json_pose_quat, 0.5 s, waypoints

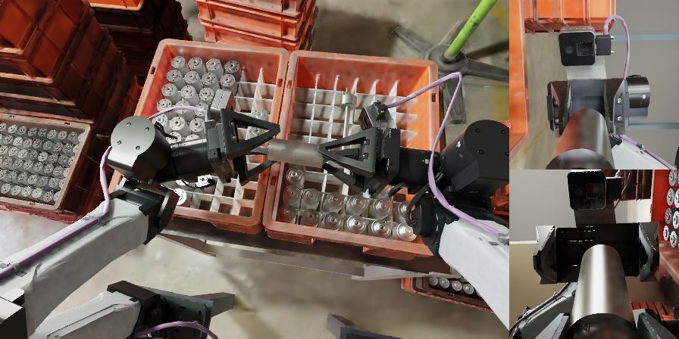R 282 -47 238, 3 100 0, -3 0 -100, 34. L 287 34 243, 32 -95 1, -1 1 100, 87. Camera 94 -15 666, 33 15 -93, 17 -98 -10
{"right": {"position": [0.282, -0.047, 0.238], "rotation": [0.707, -0.707, 0.023, -0.001], "gripper": 0.034}, "left": {"position": [0.287, 0.034, 0.243], "rotation": [0.700, 0.696, 0.112, 0.115], "gripper": 0.087}}

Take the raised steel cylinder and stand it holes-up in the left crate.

{"right": {"position": [0.285, -0.047, 0.238], "rotation": [0.708, -0.706, 0.025, -0.008], "gripper": 0.018}, "left": {"position": [0.288, 0.036, 0.236], "rotation": [0.696, 0.698, 0.124, 0.115]}}
